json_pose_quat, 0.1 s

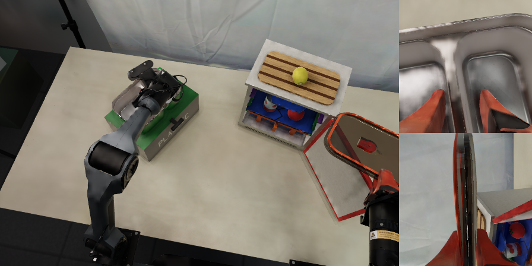R 219 -327 375, 96 -17 -22, -22 3 -98, 14. L 473 284 156, 36 39 -85, 74 -67 1, 31. Camera -19 33 970, 42 7 -90, 17 -99 0
{"right": {"position": [0.219, -0.327, 0.375], "rotation": [0.398, -0.503, 0.597, -0.482], "gripper": 0.014}, "left": {"position": [0.473, 0.284, 0.156], "rotation": [0.108, -0.877, -0.393, -0.255], "gripper": 0.031}}

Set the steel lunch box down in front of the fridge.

{"right": {"rotation": [0.398, -0.504, 0.597, -0.481], "gripper": 0.000}, "left": {"rotation": [0.108, -0.877, -0.394, -0.254], "gripper": 0.032}}
